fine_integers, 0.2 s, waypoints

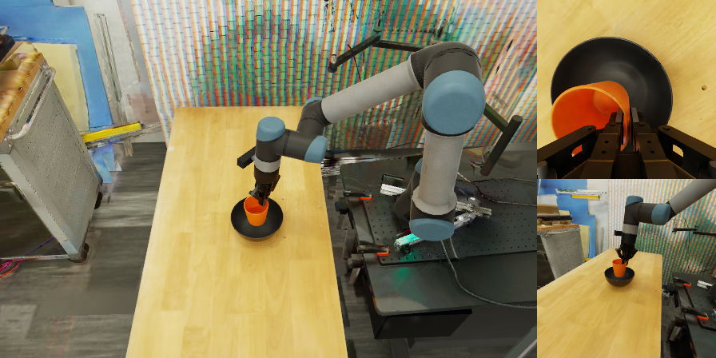R 522 3 123, 8 8 -99, -66 -74 -12, 6. Camera 542 789 1140, -3 -65 -76, -100 4 0
52156,255,12330,-28320,10875,-650,649

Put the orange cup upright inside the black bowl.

52164,31,10805,-28306,10888,-650,41
